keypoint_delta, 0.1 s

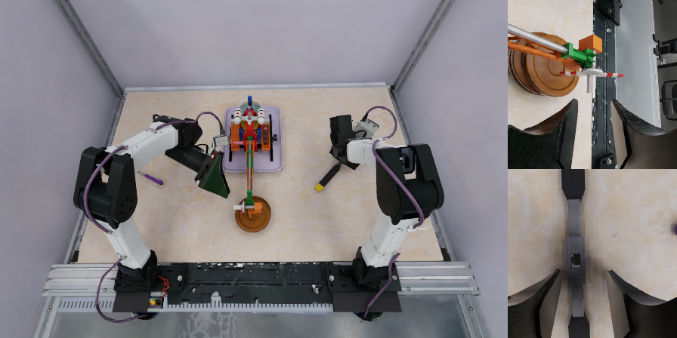R 314 834 516, 50 70 50, 72 -1 -70, 50. L -97 707 329, 86 33 -38, 1 -76 -65, 36. Camera 855, -2 87 49, 100 2 0

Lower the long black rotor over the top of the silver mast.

R500500502489497509498501505 L500500500500500500500500500
